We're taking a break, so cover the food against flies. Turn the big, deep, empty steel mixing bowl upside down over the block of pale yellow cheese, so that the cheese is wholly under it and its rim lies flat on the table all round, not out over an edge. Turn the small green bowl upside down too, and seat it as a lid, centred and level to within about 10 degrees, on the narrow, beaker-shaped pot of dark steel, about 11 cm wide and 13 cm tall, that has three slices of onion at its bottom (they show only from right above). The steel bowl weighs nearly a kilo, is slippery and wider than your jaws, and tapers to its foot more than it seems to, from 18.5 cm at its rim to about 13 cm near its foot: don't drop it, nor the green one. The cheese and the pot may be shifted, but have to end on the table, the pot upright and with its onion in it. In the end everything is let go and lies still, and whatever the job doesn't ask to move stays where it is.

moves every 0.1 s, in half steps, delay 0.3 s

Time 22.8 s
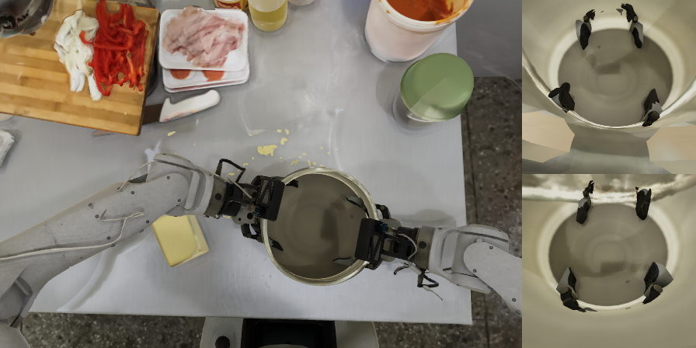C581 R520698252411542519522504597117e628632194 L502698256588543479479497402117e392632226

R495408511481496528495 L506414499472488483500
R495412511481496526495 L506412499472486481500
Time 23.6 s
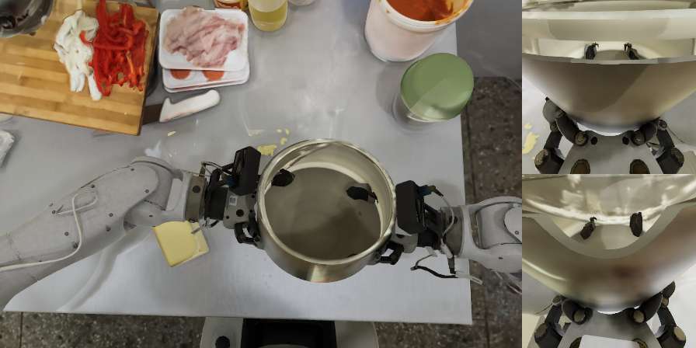C581 R518667254401512505510541591117e628629195 L503667256598512486492460408118e384624221

R453446539476502519500 L467446528474480481500e476500463
R453448539476504519500 L465448526474480481500e476500461
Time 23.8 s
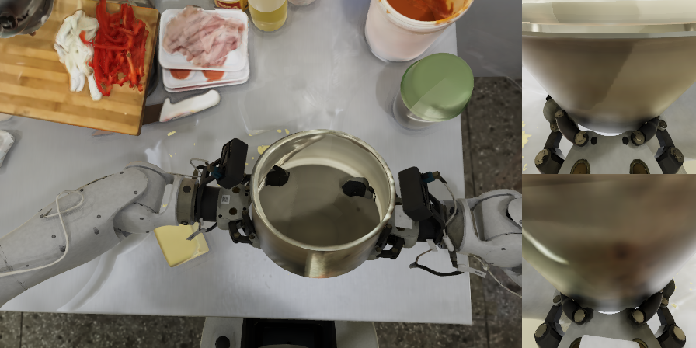C581 R515660256400504505506549587117e627630197 L501660257600505492496451413117e382623219

R453448539476504519500e476526533 L467448526474478481500
R453450537476504517500e476526531 L467448526474478481500
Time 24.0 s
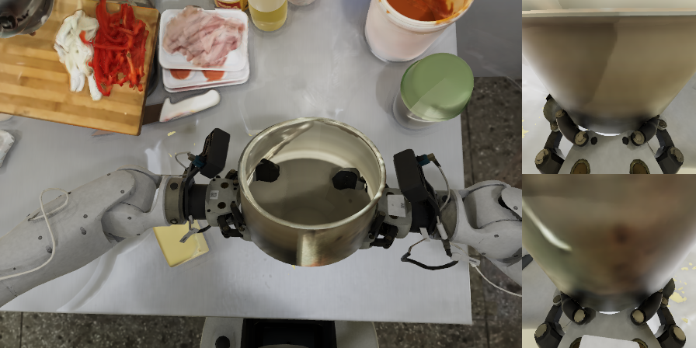C581 R511655260400497506503558582117e626631201 L497655261600498500499443418116e380622215

R453448537474506517500 L465446526476478481500
R456452531476506513500 L469448523478480483500
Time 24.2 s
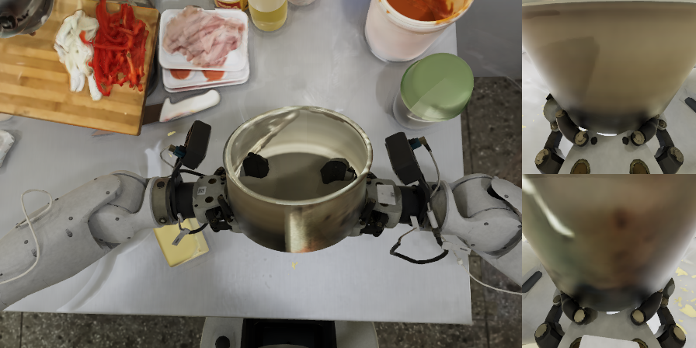C581 R507650264401491508501566575117e623633205 L493651264599492509502435424116e377622211

R458452529481504512500 L474450519480480486500
R470462519487502509500 L483460510487488488500
